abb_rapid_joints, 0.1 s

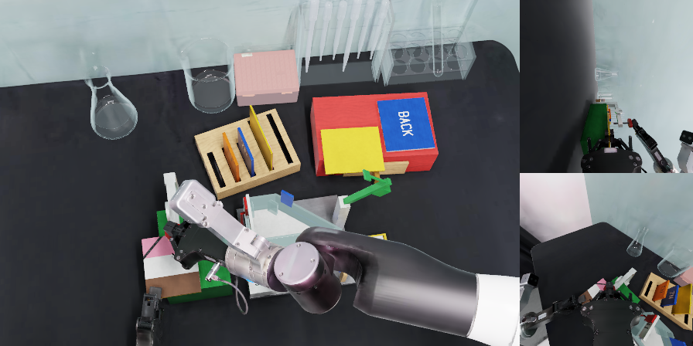R joints 60 26 -83 -99 70 26 -20, 438 149 157, 47 72 -50, 84 -55 0, 0. L joints 28 24 22 -98 -107 -15 -31, 365 185 68, 99 -15 0, 0 0 100, 4. Camera 96 35 1084, 42 -2 -91, -4 -100 0
T_ROB_R: MoveAbsJ [59.7,25.5,-83.1,-99.4,69.8,25.8,-20.2], vmax, fine, tool0;
T_ROB_R: g_MoveTo 0.0;
T_ROB_L: MoveAbsJ [27.6,23.8,22.4,-98.1,-107.3,-15.1,-31.2], vmax, fine, tool0;
T_ROB_L: g_MoveTo 4.0;

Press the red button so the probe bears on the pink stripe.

T_ROB_R: MoveAbsJ [59.8,25.5,-83.1,-99.4,69.8,25.7,-20.3], vmax, fine, tool0;
T_ROB_L: MoveAbsJ [27.7,23.7,22.5,-97.9,-107.2,-15.1,-31.7], vmax, fine, tool0;
T_ROB_L: g_MoveTo 0.0;
